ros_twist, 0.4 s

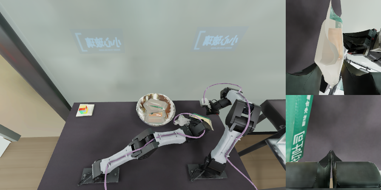R 359 -429 70, 11 47 -88, 99 -13 5, 0. L 270 -334 109, 78 -44 -44, 39 -21 90, 35. Camera -127 66 863, 66 -2 -75, -3 -100 0

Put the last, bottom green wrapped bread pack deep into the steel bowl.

right_twist: {linear: {x: 0.000, y: 0.000, z: 0.002}, angular: {x: 0.02, y: 0.01, z: 0.00}}
right_gripper: {position: 0.000}
left_twist: {linear: {x: -0.020, y: 0.115, z: 0.206}, angular: {x: 0.39, y: 0.00, z: -0.39}}
left_gripper: {position: 0.034}
